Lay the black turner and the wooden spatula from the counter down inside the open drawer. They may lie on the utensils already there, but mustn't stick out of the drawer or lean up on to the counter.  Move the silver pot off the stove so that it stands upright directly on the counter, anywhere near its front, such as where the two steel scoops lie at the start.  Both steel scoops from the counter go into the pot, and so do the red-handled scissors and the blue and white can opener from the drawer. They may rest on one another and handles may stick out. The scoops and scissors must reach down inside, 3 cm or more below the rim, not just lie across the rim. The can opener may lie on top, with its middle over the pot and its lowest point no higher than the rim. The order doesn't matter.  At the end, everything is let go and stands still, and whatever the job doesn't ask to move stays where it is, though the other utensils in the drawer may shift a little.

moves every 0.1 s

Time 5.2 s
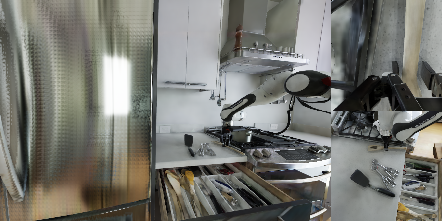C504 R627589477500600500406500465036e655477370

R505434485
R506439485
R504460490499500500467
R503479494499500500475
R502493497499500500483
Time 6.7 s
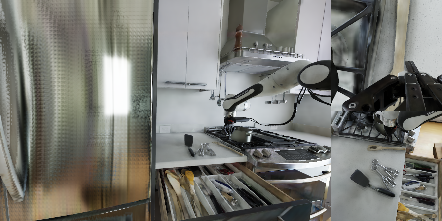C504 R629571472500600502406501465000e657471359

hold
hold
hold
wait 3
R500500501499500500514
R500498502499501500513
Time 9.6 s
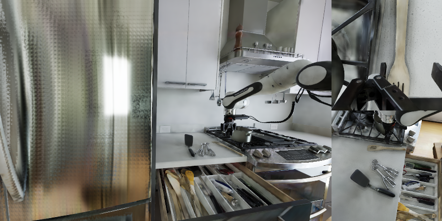C504 R629566474500600501405500468065e657472361

R498526505
R497539508
R495548511
R495548511
R495546509
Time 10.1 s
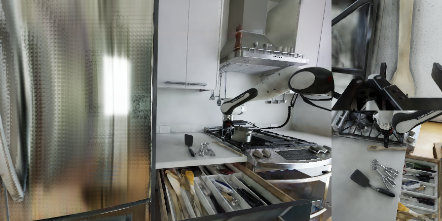C504 R628580477500600499405499468065e655475367

R496543507
R496535504
R497528501
R497517500
R498508499
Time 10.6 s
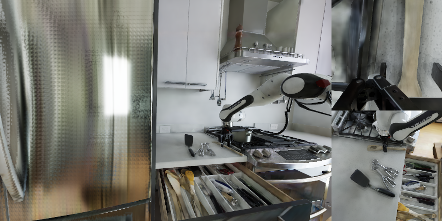C504 R628592479500600498405499469065e654479372

R498503499
R498500498
R498500498
R498500498
R499501497502500499460
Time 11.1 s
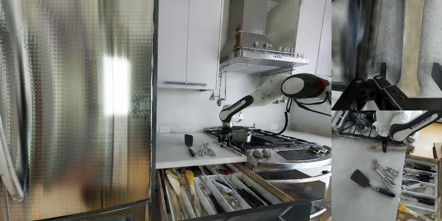C504 R627592479499600500405499469063e654479372

R500500496501500499460
R501499496501500499460
R502499497500499499460
R502500498500499499460
R502501499500499499464
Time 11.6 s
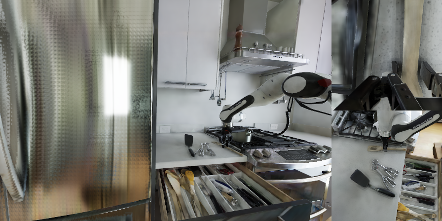C504 R627592478499600501405499469036e654478371

R502487500500499499464
R502473499500500499464
R503453493
R505437487
R506437485
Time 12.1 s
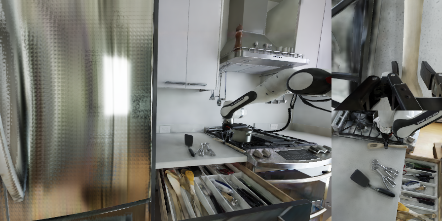C504 R628581477500600502405501468036e655475367

R506444485
R505464489
R504483493
R503495496
R503501498
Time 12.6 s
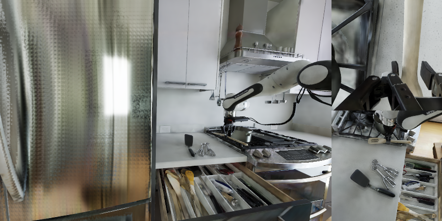C504 R629570473500600503405501468036e656471360

R502500499
R502499500
R502498501
R501498502
R501498503
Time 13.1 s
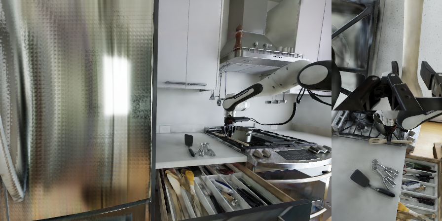C504 R629570473501600501405501469036e657471360

R500498504
R499499503
R498500503
R498502502
R498502502
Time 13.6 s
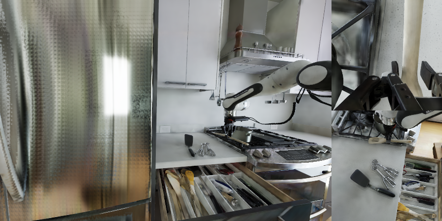C504 R629569473501600501405501469036e657471360

R498502501
hold
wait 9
R498499497e501499498
R493498492500502502490e500497494
R486497485500505502490e500495489
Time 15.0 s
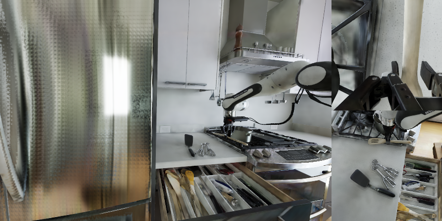C504 R628570473500600501405500469036e656471360

R479496475499509503490e500492482
R472496463499514503490e500488473
R466495450499517503490e501485464
R462495440499520503490e502483456
R461496432499522503490e504482449
